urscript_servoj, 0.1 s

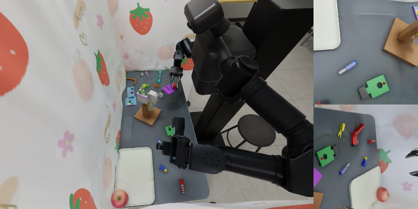R joints 58 -29 4 -147 11 9 52, 140 -57 223, 19 87 -45, 98 -21 2, 22. L joints 77 62 56 -135 2 3 -60, 259 349 255, 20 -40 -89, -96 11 -26, 59. Camera 323 575 956, -5 -56 -83, -100 10 0
servoj([1.0074, -0.4984, 0.0637, -2.5569, 0.1902, 0.1574, 0.9138]) # right
rq_move(202) # right
servoj([1.3489, 1.0761, 0.9856, -2.3486, 0.0266, 0.0477, -1.0498]) # left
rq_move(114) # left

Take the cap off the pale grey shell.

servoj([1.0481, -0.4837, 0.0592, -2.4933, 0.1989, 0.0894, 0.8680]) # right
rq_move(255) # right
rq_move(117) # left
